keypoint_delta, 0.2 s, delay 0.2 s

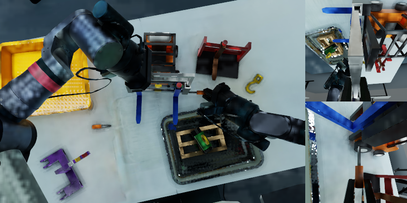R 197 903 219, -60 58 56, 2 -68 73, 13. L -11 682 223, 44 90 -1, 3 0 100, 10. Camera 992, 0 98 21, 100 0 0

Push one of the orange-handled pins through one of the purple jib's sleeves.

R500500500500491509500509490 L503508503497501489498500509
